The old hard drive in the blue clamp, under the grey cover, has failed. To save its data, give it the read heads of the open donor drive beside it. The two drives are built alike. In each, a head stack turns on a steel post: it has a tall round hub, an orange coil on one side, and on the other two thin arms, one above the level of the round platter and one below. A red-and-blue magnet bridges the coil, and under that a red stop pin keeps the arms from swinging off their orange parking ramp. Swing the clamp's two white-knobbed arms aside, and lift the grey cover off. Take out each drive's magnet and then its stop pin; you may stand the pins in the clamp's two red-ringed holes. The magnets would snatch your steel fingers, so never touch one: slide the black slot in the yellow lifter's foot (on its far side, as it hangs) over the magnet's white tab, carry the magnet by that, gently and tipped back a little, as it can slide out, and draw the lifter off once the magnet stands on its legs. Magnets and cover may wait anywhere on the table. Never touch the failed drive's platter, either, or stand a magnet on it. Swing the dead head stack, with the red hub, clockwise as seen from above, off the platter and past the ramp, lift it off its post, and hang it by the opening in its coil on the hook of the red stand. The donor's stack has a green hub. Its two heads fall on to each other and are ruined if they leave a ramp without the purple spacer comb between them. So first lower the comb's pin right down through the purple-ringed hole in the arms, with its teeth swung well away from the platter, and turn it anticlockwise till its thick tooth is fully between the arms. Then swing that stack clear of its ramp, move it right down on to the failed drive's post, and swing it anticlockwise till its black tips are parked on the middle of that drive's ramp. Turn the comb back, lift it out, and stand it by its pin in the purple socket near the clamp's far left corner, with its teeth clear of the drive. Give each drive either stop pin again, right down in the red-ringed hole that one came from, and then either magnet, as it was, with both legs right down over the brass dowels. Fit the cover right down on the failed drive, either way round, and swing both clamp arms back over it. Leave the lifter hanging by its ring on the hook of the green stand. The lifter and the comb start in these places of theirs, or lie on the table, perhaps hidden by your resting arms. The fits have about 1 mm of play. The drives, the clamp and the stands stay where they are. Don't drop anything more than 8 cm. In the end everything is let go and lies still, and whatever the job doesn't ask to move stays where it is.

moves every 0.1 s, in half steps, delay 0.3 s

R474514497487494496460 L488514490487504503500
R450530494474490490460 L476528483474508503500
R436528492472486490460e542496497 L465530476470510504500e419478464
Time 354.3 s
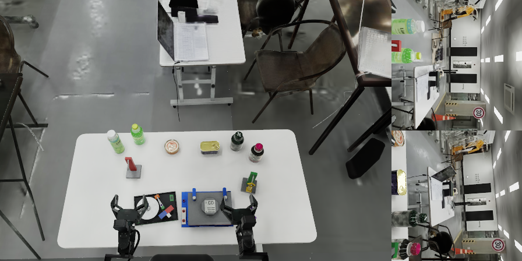C561 R543801349490506599599506509105e548775211 L433797349498493600600498502106e429777213

R434528492472486490460e556498509 L466530474469510506500e402474472
R434526492472484488472 L472530473471512508500
R431524495472484490484 L474532474471512506500
R435524496472486490500e529504544 L469530477470510504500e431472493
R434522498474486490500e532506555 L467528476469510506500e430472499
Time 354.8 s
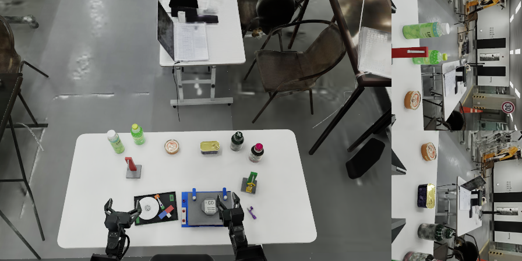C561 R531809347483531594599502517047e554775212 L426805345505516599600500495106e416773208

R434522498474484489500 L467528476471512506500
R434522498474486490500 L467530476472510504500
R438518499475488493500 L468526481474508505500
R446512501479488494500e502502567 L473520484477508506500
R456512502483490495500e510500561 L478516490482506505500
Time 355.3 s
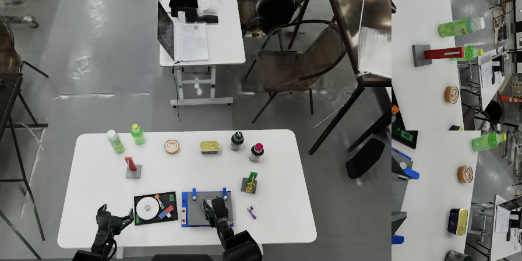C561 R515819345477557579596499529038e558776223 L419814338514543589599501485106e402767206

R482506505491494493500 L487506496491504502500
R482506503493496496500 L490502497494504500500
R480510498490496497500 L489506495491504502500
R475508499492496498500e503496532 L488506497491502502500
R481506501494496498500e510496532 L492504498493502502500
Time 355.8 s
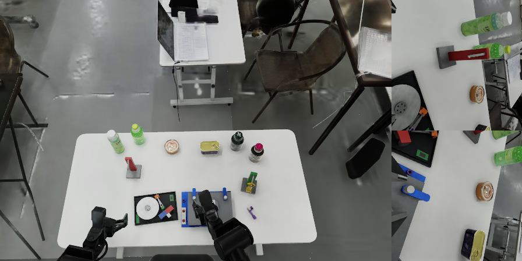C561 R505822344475570567593499536038e557777235 L414819335517558580598500479106e395765209

R489508501495496496500 L492504498493502502500
R488508499493498496500 L492502498494502500500
R484506498492498498500 L492502500496502501500
R484504499494496498500e507494527 L494502500496502501500
R489504501e513494520 L496502499
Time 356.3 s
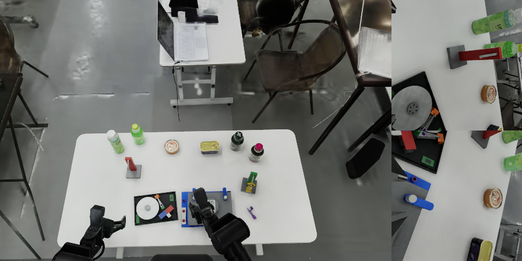C561 R501825344474575561592500539038e557776241 L412822333518564574597500477106e392763210

R501502504 L496500501
hold
hold
hold
hold
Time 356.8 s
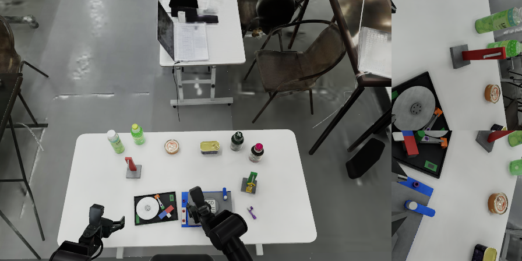C561 R499826343474577558591500541038e557776245 L411822332518566573597499476106e391763211

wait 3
R499510527
R498522551
R499522556500500500495
R497522547500500500495
R499520527e510490532
R497520510e517492519
R504530501501500498489
R501536498501500498489
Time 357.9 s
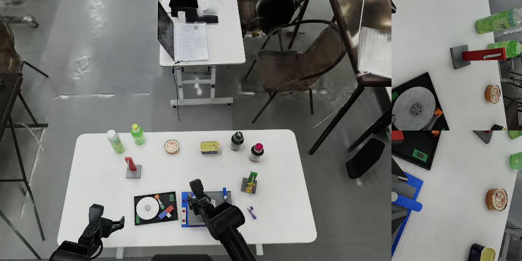C561 R498831353474577558591501540034e555774253 L411822332518566573597500476106e391763211

R516528501499492498490
R530516502499486498495
R545502517501484496500e555476526
R542500522501482498500e551474531
R537498529502482499500
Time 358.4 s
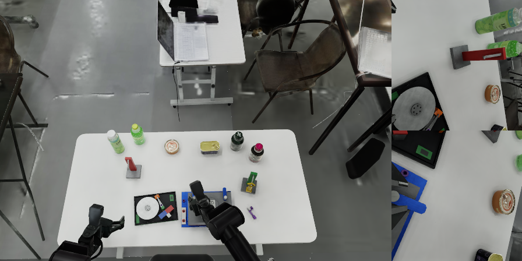C561 R500837354472577557590500544022e559772256 L411822332518566573597500476106e391763211

R532498532502484499500
R524500534501482498500
R520500539501482496500
R513498543501484496500
R506498543501484498500
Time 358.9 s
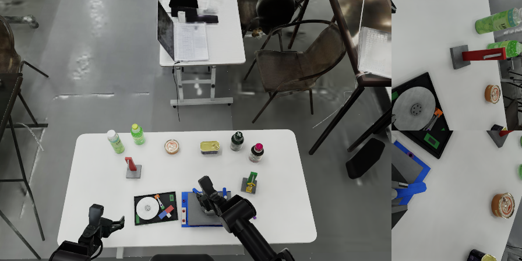C561 R507838359463577552582501558021e568767263 L411822332518566573597500476106e391763211

R501496527502490501500
R497494512
R498470499500498500516
R501444496500500500516
R527450491502510501512
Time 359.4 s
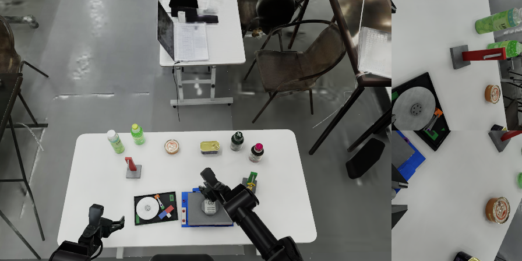C561 R509838367457577547574500567021e568762271 L411822332518566573597500476106e391763211

R554476478502520501500
R554502470498518499500
R550504469498518501500
R557500468499522502500
R556502470500520500500
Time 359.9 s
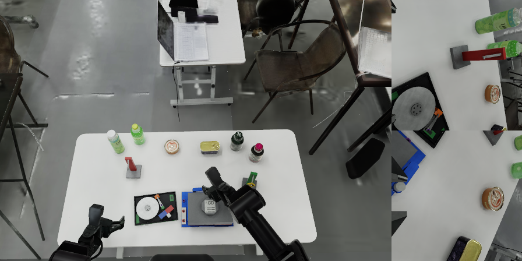C561 R516830364462577551579499561036e574762266 L411822332518566573597500476106e391763211

R557506468498520499500
R562506466499522502500
R552506471499518502500
R524516482498508499500
R504520493
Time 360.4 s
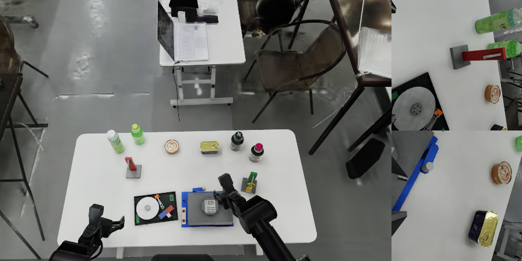C561 R529830358472577557589499546036e580765255 L411822332518566573597500476106e391763211

R501532498500500500486
R499540498499500502486
R485530496499514502487
R474514497499528502495
R463504498498534506500
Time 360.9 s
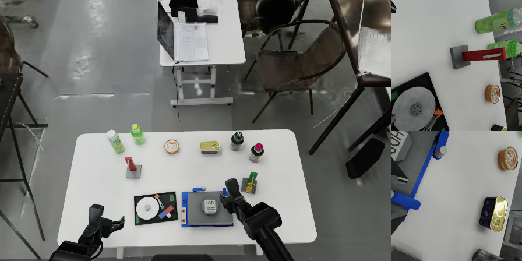C561 R535834355475577559592499540029e580766250 L411822332518566573597500476106e391763211

R468500503499538504500
R469500506499538504500
R469502506498536506500
R475504507497536503500
R474504509497538503500
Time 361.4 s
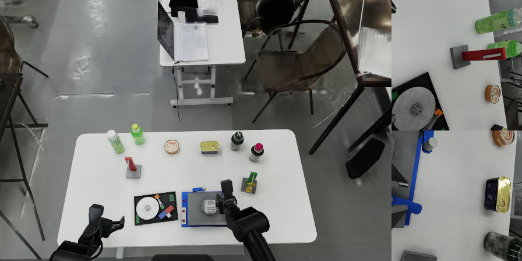C561 R531837356492577564599499514021e567772248 L411822332518566573597500476106e391763211

R475502514499538504500
R477502516499536504500e456498525
R482502520499536502500e467494534
R485500523500534500500
R483500522499536502500
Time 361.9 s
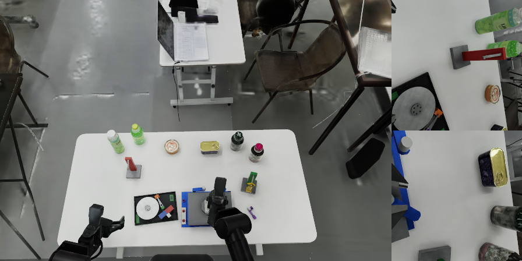C561 R526838359513577562598500479021e550776249 L411822332518566573597500476106e391763211

R485500523499536502500
R490498526500534500500
R494496529501534498500
R498492522501520496500
R500488515503504497500
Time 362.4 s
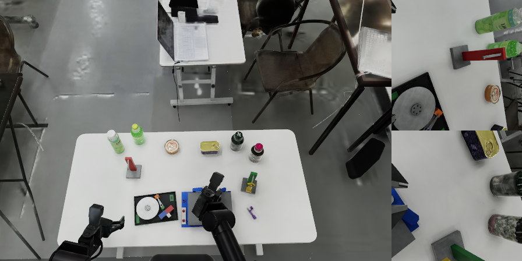C561 R525839363533578553585500447021e543773258 L411822332518566573597500476106e391763211

R499464504502498501516e533498507
R499438498502494501516e551498502
R500448506505494497511
R497482503
R496500499
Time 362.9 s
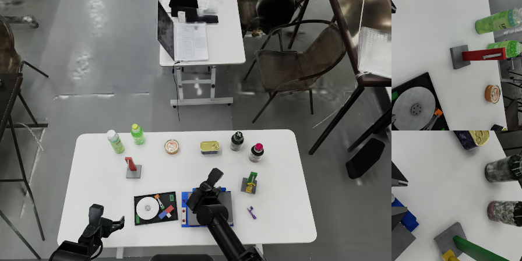C561 R525834365540578548578500437029e544769267 L411822333518566573597500476106e391763211

hold
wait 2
R492506483498484501540
R486512467496468501540
R491520458494464500540
R491520458494464500529
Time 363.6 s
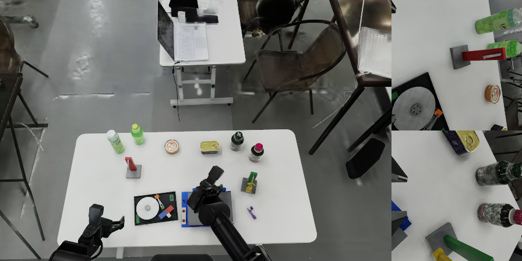C561 R524830366538577551580500440041e549769266 L411822333518566573597500476106e391763211

R491518460496462501517e567494484
R491516458496462501508e566490486
R494514463496466499500
R492512469498472499500
R495512474498478499500
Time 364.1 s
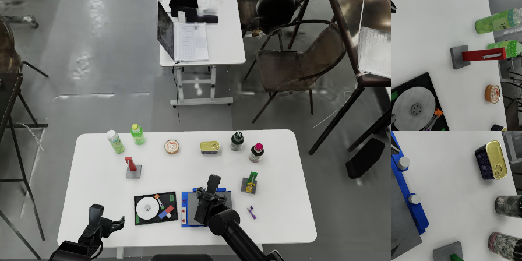C561 R520834356519580557595500469094e562770261 L411822333518566573597500476106e391763211

R501506484498488499500
R499504489498490499500
R495506488498488501500
R497506487498488501500
R499504487500488500500
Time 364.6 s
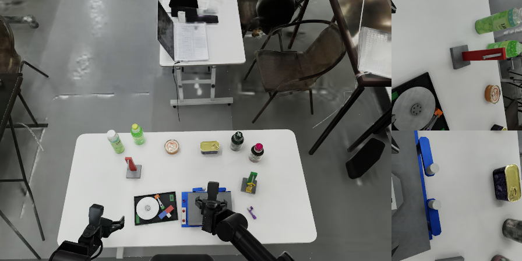C561 R518836350507581558599499489094e571768258 L411822333518566573597500476106e391763211

R497504489500488500500
R497504489498488499500
R500502494498492499500
hold
hold
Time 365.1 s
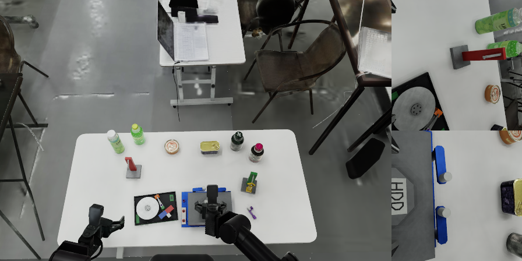C561 R517838347500582557600500500094e574767258 L411822333518566573597500476106e391763211

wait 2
R502506501
R502512501
R504516501
R500516500
R500516500
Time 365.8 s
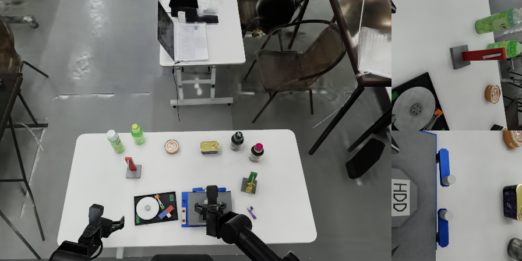C561 R517839346498583556600500503094e575766258 L411822333518566573597500476106e391763211

R500518500
R502512501
R500506500
hold
hold
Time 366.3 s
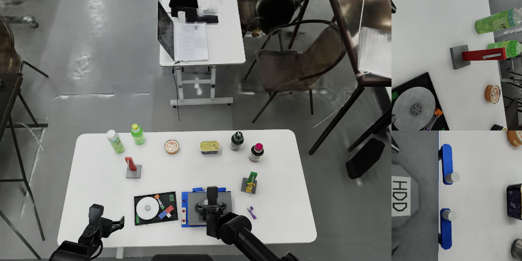C561 R517842346499583556600500503094e574767258 L411822333518566573597500476106e391763211

hold
R502502501502502501460
R500502500502502501460
R501502498500500500460
R501502498500500500460
R501502498500500500460
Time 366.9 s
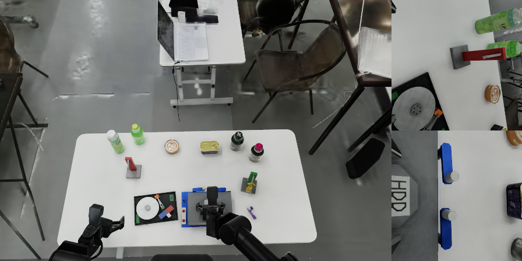C561 R517842347499582557600500502081e573767258 L411822333518566573597500476106e391763211

R501502498500500500460
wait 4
R501494498
R500488500
R502482501
R501478504
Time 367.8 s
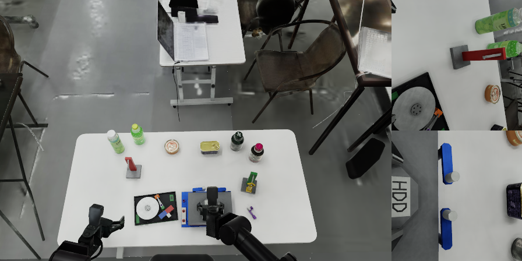C561 R517842346499582557600500502076e573767258 L411822333518566573597500476106e391763211

R500464506
R499450510
R500440515
R499438516
R499442510
